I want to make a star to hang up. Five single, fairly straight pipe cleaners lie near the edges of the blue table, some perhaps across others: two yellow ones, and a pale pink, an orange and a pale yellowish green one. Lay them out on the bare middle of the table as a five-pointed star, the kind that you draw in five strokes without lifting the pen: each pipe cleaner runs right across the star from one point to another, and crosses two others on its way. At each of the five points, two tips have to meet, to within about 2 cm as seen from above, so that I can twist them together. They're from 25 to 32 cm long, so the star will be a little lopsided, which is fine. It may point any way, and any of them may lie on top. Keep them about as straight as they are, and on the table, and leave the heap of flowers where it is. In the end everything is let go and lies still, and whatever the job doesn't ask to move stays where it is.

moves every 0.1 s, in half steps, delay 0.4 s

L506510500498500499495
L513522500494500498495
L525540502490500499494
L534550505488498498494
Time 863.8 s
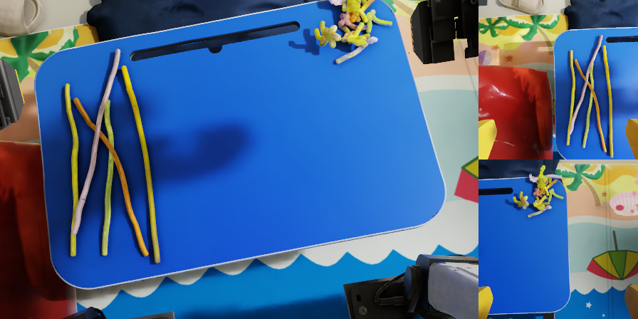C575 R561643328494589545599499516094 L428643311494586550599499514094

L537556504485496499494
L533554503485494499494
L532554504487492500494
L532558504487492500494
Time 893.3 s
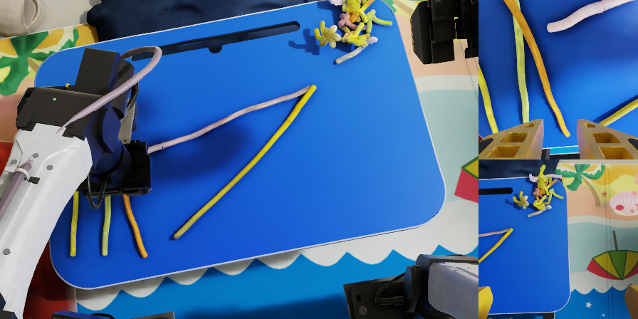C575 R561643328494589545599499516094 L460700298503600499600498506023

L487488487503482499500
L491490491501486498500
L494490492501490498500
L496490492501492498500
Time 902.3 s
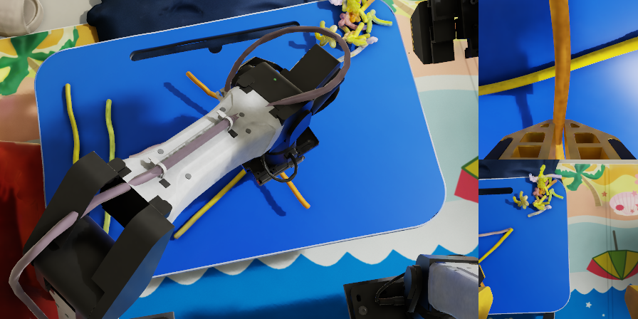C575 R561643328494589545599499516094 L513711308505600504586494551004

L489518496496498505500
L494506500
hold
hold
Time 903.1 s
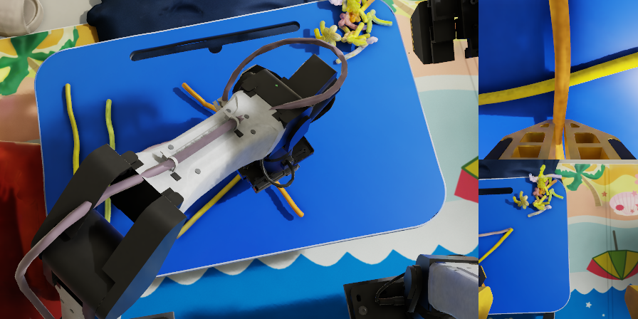C575 R561643328494589545599499516094 L511716305501600500585499552004

L499498502502500501510
hold
hold
hold
hold
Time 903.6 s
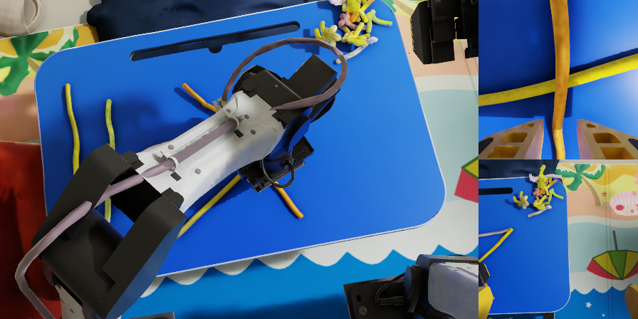C575 R561643328494589545599499516094 L511716305501600500585499552023

hold
L506486506503500497500
L513474513504500495500
L513450513504500495500
L513426513506500496500
L504430514506504494500
L493444515509508491500
L468456513507514492500
L443464506504522495500
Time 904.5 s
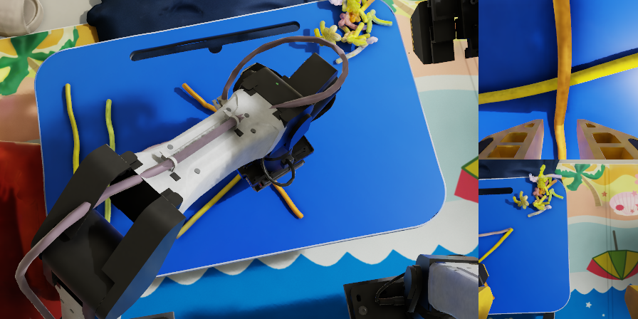C575 R561643328494589545599499516094 L510714305500600500585500552023

L427472499501526496500
L426474494501530498500
L427474492501532498500
L427476492501534496500
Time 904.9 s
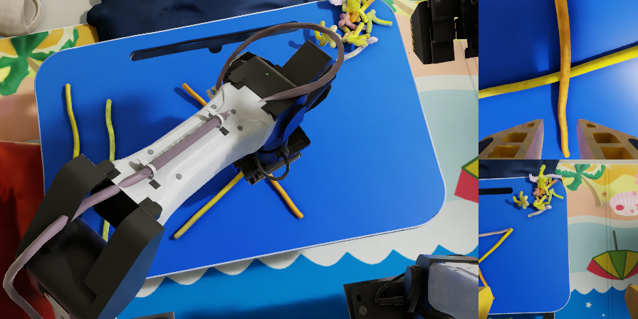C575 R561643328494589545599499516094 L508708307502600502586497550023

L425478492501534498500
L427478492501534498500
L427478491501536498500
L427478491501536498500
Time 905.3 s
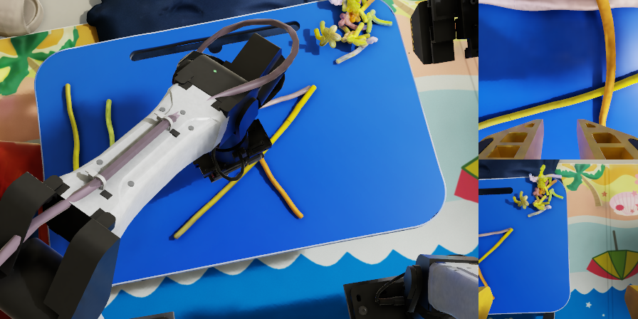C575 R561643328494589545599499516094 L495706307502600501591497541023

L425478490501536498500
L427480491501536498500
L428480489501536498500
L428480489501538498500
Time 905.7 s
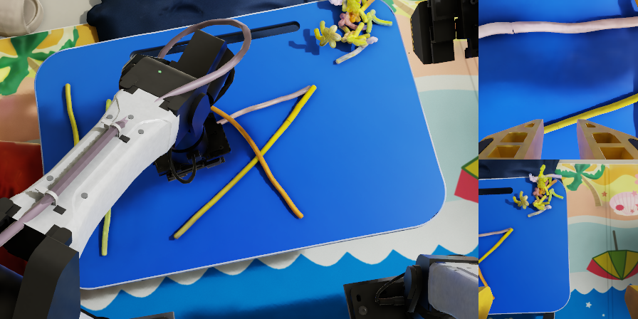C575 R561643328494589545599499516094 L482704306503600501595497530023

L428480489501538498500
L434482491501536498500
L454486491501530498500
L463488492500528500500
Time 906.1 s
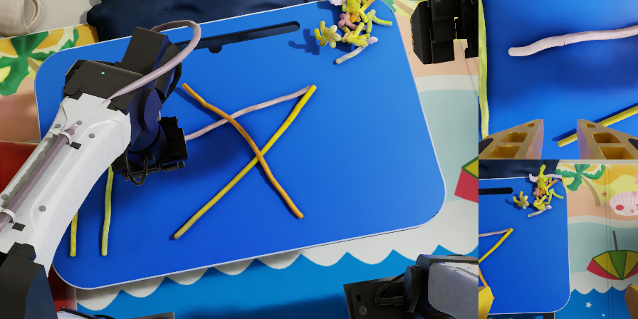C575 R561643328494589545599499516094 L469702305503600501598497518023

L465488491500524500500
L465486491501520498500
L471486492501518498500
L477488492501516498500
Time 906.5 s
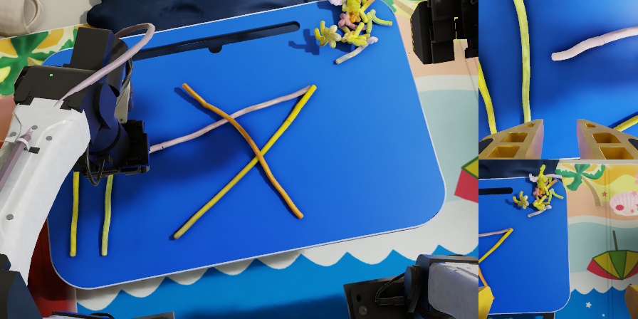C575 R561643328494589545599499516094 L459701305503600500600497506023

L487488494501514498500
L487488494503512499500
L487488494503512499500
L483488494503510499500
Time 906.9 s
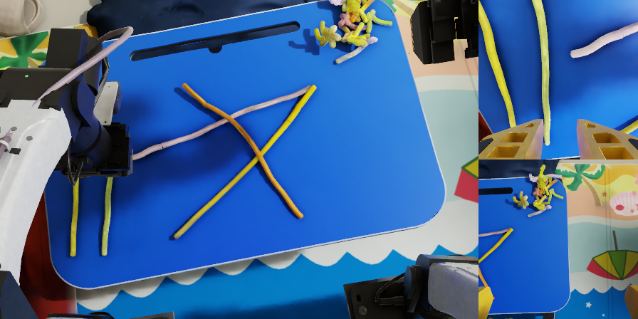C575 R561643328494589545599499516094 L453700304503600499600497499023

L483488494501510498500
L487490494501508498500
L493490496501508498500
L499490496503506499500
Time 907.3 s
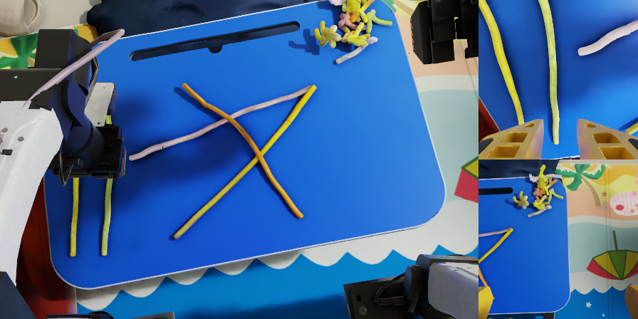C575 R561643328494589545599499516094 L451700304503600499600497495023

L499490496
L499490496
L499490496
L501492496
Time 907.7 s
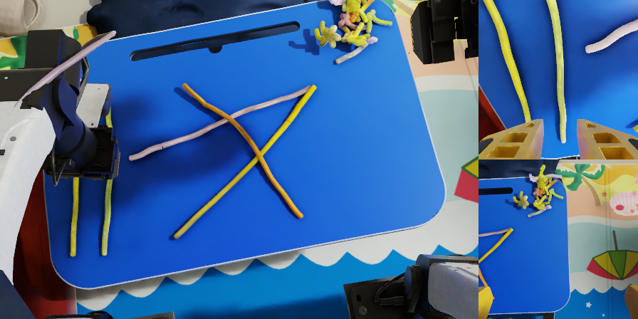C575 R561643328494589545599499516094 L449700304503600499600497493023

L501494498
hold
hold
hold
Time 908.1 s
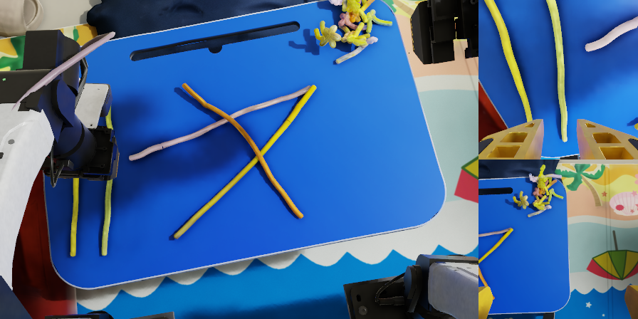C575 R561643328494589545599499516094 L449699303503600500600497492023

hold
L502518501
L502536501
L501558498
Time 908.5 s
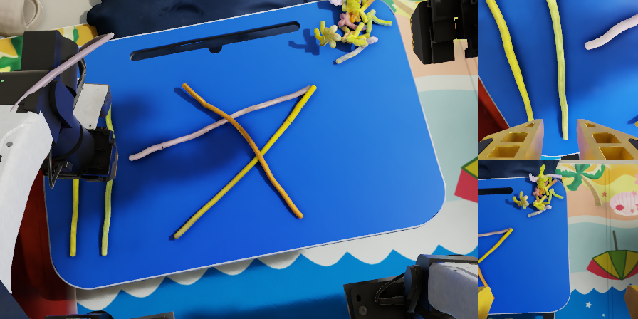C575 R561643328494589545599499516094 L449698303503600500600497491023

L503570499
L503574497496502501500
L502576494494502500500
L503564492492502499500
L503552492492502499500
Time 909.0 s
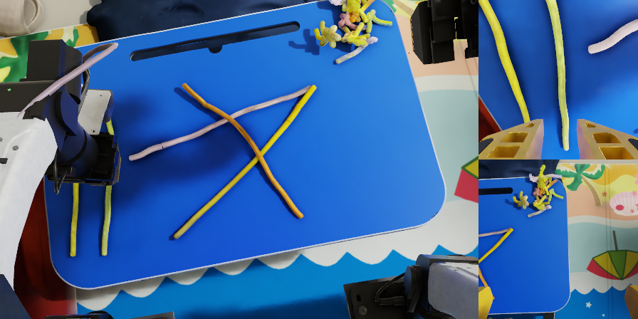C575 R561643328494589545599499516094 L449704303503600502600497491023

L503542497
L503540497
L503538497
L503536497
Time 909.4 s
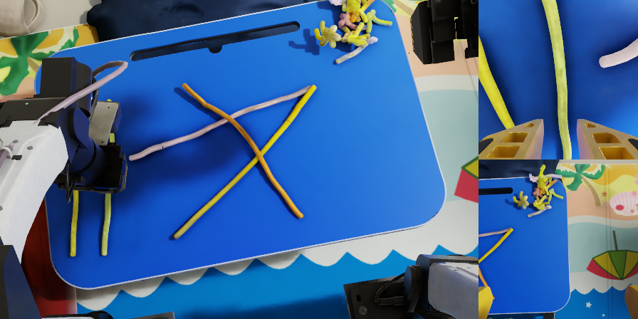C575 R561643328494589545599499516094 L449713303503600501600497491023

L503528497
L504520495
L503516497
L503516497
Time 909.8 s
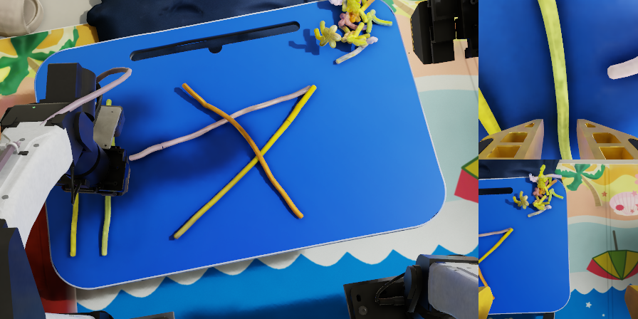C575 R561643328494589545599499516094 L449717303503600501599497490023

L503516497496500499495
L503516497496500499495
L504516495496500499494
L504516495496500499494
L504516493496500501494
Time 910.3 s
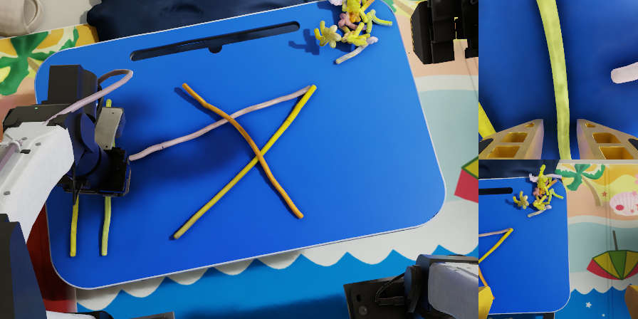C575 R561643328494589545599499516094 L449718303503600501599497490022

L503516492494500500495
L501516492494500500495
L501516490494500500495
L501516490494500500495
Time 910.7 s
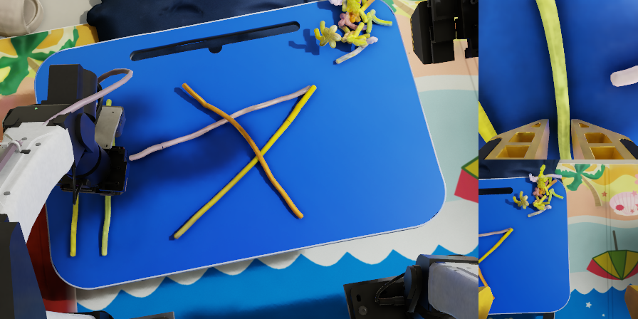C575 R561643328494589545599499516094 L449718303503600502599497490014

L502516488494500500500
L501498498496500501500
L502482507500500500500
L501462509
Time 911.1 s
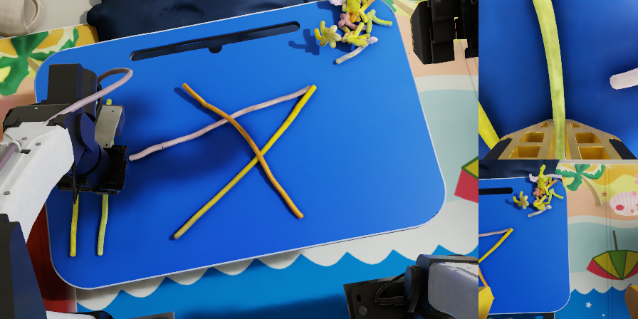C575 R561643328494589545599499516094 L449718304503600502599497490004

L500444513502500501507
L515426518504500499500
L532414519506500500500
L527434520510498501500
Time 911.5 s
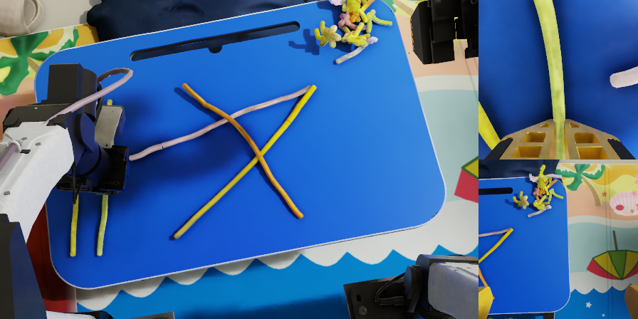C575 R561643328494589545599499516094 L449718303503600500599497490003

L517458525513496500500
L506474519511496499500
L504476518508496501500
L504476518508498501500
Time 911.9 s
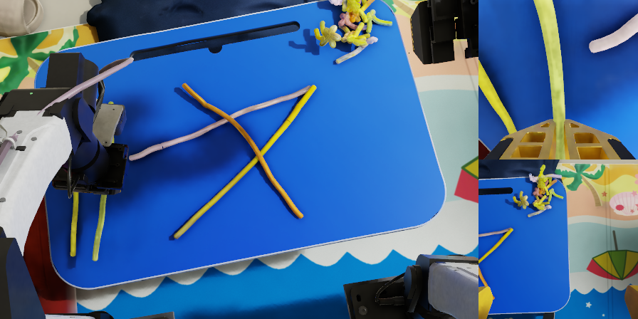C575 R561643328494589545599499516094 L451710301503600495599496489003

L504476518509498499500
L505480516509498499500
L503486509
L503492503
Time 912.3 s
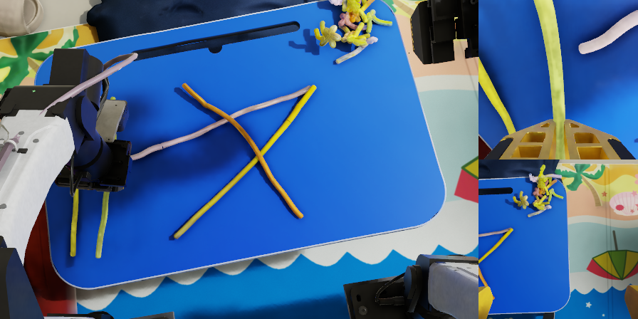C575 R561643328494589545599499516094 L452709301503600496599497490003

hold
hold
hold
hold
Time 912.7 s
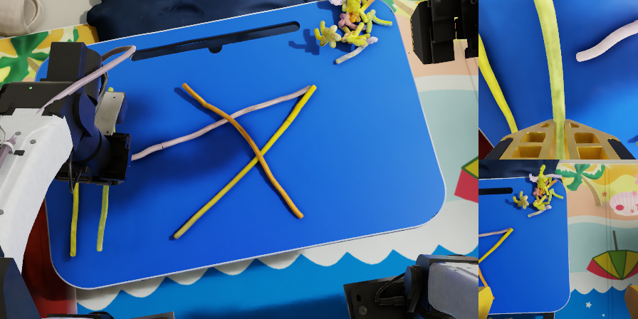C575 R561643328494589545599499516094 L452706304503600500600497491003

L511500504
L522500505
L543502510
L557504513498500499500
L565512515
L563522515493496502500
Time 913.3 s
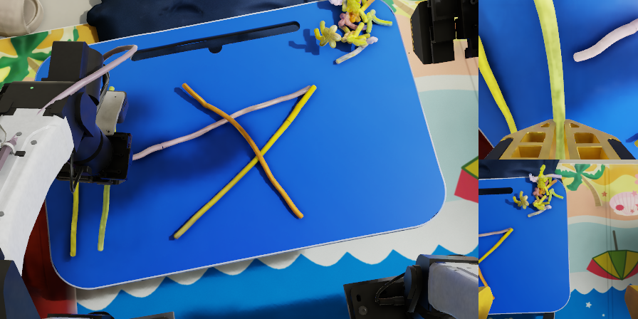C575 R561643328494589545599499516094 L453705304503600500599497490003

L559532511491496501500
L552534513493494502500
L539532511496494501500
L527534509497494501500
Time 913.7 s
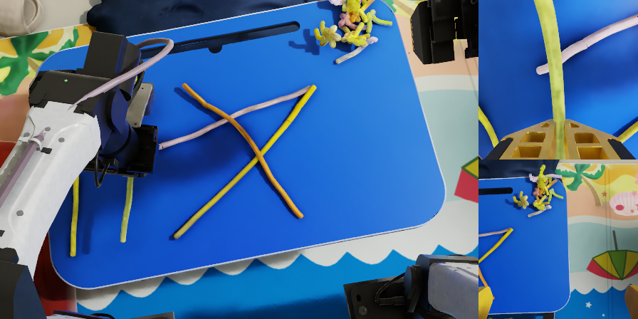C575 R561643328494589545599499516094 L463704307503600502599497487003

L518538508
L515540505
L511540499493498502500
L508538496493498502500
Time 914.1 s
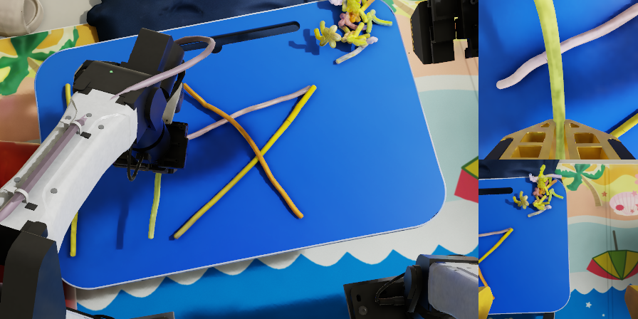C575 R561643328494589545599499516094 L472707308503600500599497487003

L504538495493498502500
L503540492493498502500
L501542490493498502500
L501544485491500503500
